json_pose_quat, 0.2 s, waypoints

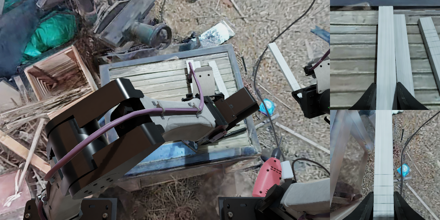R 295 -350 54, 57 22 -79, 29 -95 -5, 20. L 298 -83 32, 70 8 -71, 14 -99 2, 20. Camera 2 -2 698, 36 1 -93, -1 -100 -1
{"right": {"position": [0.295, -0.350, 0.054], "rotation": [0.073, -0.937, -0.132, -0.316], "gripper": 0.020}, "left": {"position": [0.298, -0.083, 0.032], "rotation": [0.018, -0.923, -0.066, -0.378], "gripper": 0.020}}

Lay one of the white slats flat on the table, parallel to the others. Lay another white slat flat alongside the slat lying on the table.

{"right": {"position": [0.301, -0.358, 0.065], "rotation": [0.051, -0.933, -0.126, -0.333], "gripper": 0.000}, "left": {"position": [0.302, -0.075, 0.033], "rotation": [0.042, -0.917, -0.071, -0.390], "gripper": 0.000}}
